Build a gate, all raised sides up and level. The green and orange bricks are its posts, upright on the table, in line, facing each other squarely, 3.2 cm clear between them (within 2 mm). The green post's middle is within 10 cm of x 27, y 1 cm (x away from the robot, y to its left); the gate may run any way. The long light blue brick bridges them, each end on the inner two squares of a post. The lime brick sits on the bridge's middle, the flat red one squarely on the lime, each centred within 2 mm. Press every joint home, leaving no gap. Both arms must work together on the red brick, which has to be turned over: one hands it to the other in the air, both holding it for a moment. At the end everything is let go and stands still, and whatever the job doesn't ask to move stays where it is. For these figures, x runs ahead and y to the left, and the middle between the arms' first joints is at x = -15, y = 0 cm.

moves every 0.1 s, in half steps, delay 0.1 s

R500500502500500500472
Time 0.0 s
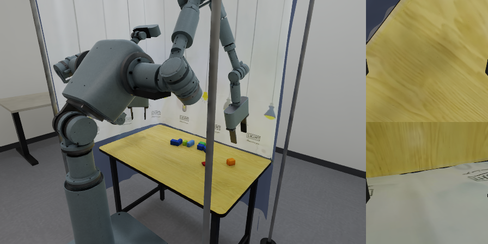C519 R570607500519595523564470571088e522451488 L415635645499600500600501506088e385612585

R500502500500500500472 L506500499
R499512508492480503487e514506502 L506500499
R498522514483460507500e501526532
R500532528473434510500
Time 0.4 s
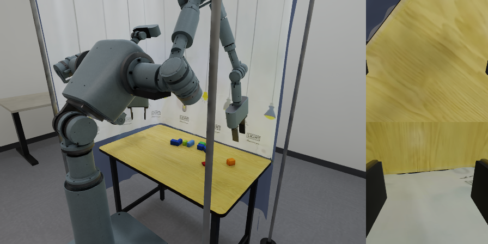C519 R570608502516596521556473579062e522453490 L415635645499600500600501506088e385612585

R503540532464414513500
R506540529462408514500e500570569
R506538527464408513500e528554538
R502538530464408515500
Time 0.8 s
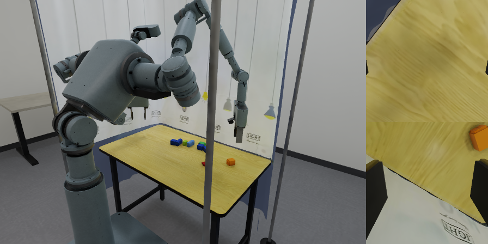C519 R571615509500600501498499600061e519466505 L415635645499600500600501506088e385612585

R498538529464408515500
R502536528464410515500
R504534528464410515500
R504536526466408513500
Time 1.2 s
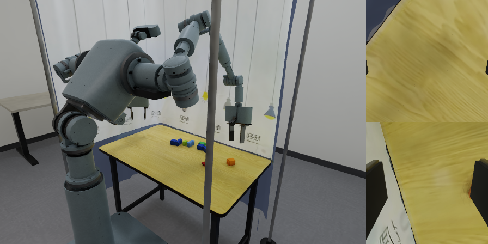C519 R571622516499596472433520572061e524477512 L415635645499600500600501506088e385612585

R504536526466408513500
R504534526467410511500
R504534526469408510500e524548513
R501536522471408510500
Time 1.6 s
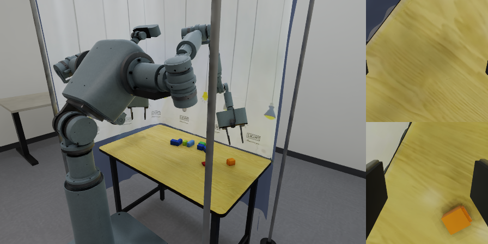C519 R573628523519587454403523504061e528488516 L415635645499600500600501506088e385612585

R501536522473406510500
R503532524475406508500e513524504
R506530525477406505500e514516500
R505534523481404507500
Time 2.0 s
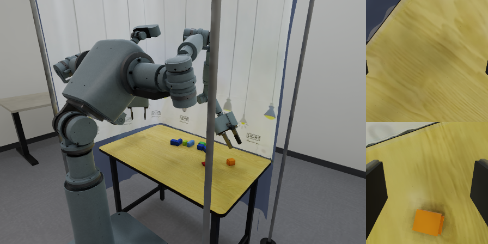C519 R574634530546580462425512435061e530494518 L415635645499600500600501506088e385612585

R503536522483404507500
R506536513486408504500e512500496
R506538511491412505500e518502495
R507532505493424505500
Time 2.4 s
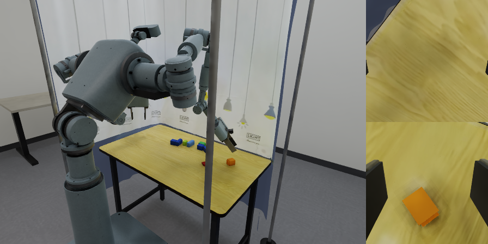C519 R575642536560580494487502401061e531495518 L415635645499600500600501506088e385612585

R505528503495436505500
R502526502499450504500e575518475
R500526500501460504500e596524464
R500524500500478502500
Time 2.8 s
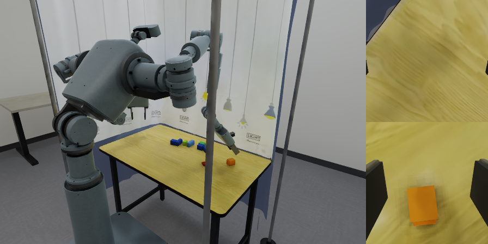C519 R575647539555581519532500405061e539496515 L415635645499600500600501506088e385612585

R504522497498492500500
R502514498e538518484
R502506498e536512483
R501504494
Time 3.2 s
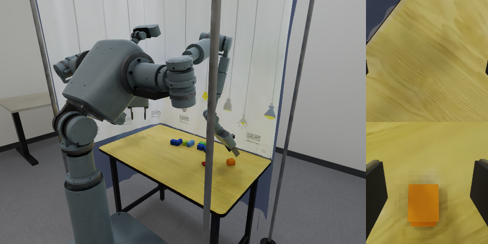C519 R575650540553582522540499408061e547500512 L415635645499600500600501506088e385612585

R501502496
R501502496
R501502496
R501502496
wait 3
R498508500
R498514500
R494530501e537540489
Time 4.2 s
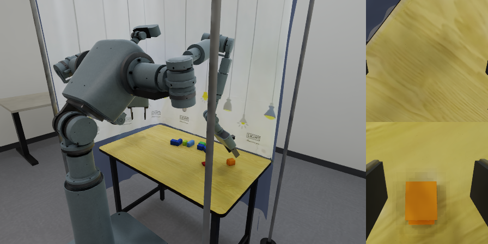C519 R575651539553582522539500408061e550502511 L415635645499600500600501506088e385612585

R490542503e544556486
R488550500
R490550501
R492542499
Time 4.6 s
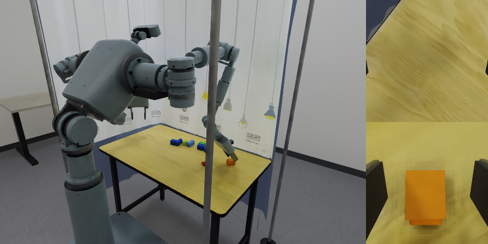C519 R574659540553582522539500408061e555512510 L415635645499600500600501506088e385612585

R492536497e525546488
R495524497500500500476e532536481
R497516494500502502476
R498506498500500500479
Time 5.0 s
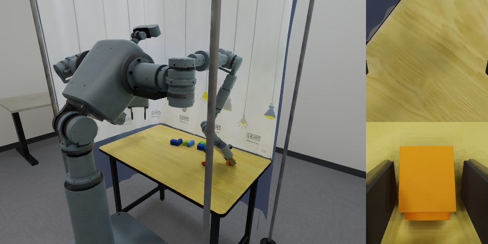C519 R572666539553582522539500408043e558520509 L415635645499600500600501506088e385612585

R500502500500500500485
R498502498500500500494e516508488
R497500496500500500495e520510485
R497502496500500502495
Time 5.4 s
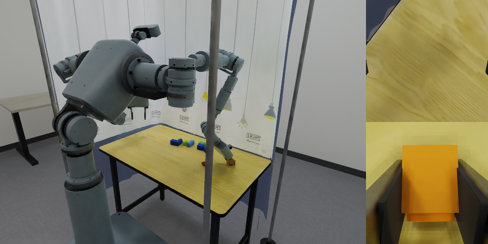C519 R572666539553582522539500408030e560521508 L415635645499600500600501506088e385612585

R500500500500500500495
R500500500500500500506
hold
R502484500
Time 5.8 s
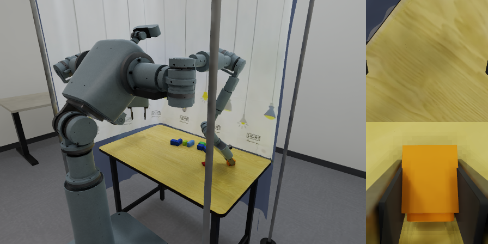C519 R572666539553582522539500408030e561521507 L415635645499600500600501506088e385612585

R504468501
R490464512521524505500
R468470519542546512500
R440478533555558520500
